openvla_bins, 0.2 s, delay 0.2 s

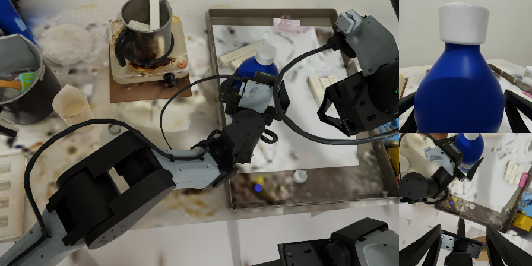R 206 -39 446, -19 12 97, 90 -39 22, 58. L 131 -117 678, 31 -86 42, 95 28 -13, 97. Camera 702, 6 -44 -90

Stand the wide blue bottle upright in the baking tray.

133 139 147 124 125 107 136 124 137 120 129 128 127 255
